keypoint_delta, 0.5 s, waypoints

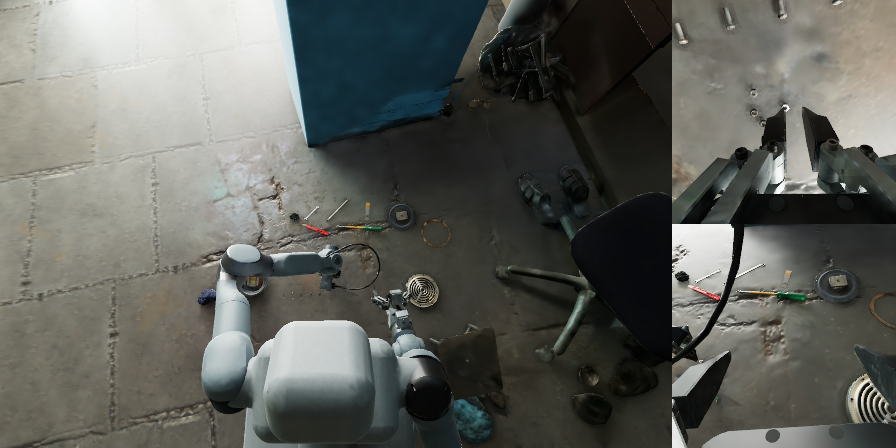R 192 1327 219, -11 59 80, 99 -2 15, 101. L -33 1527 286, 0 100 1, -98 -1 18, 14. Camera 1554, 0 94 33, 100 0 0

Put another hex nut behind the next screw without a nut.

L507501505505501499496501501
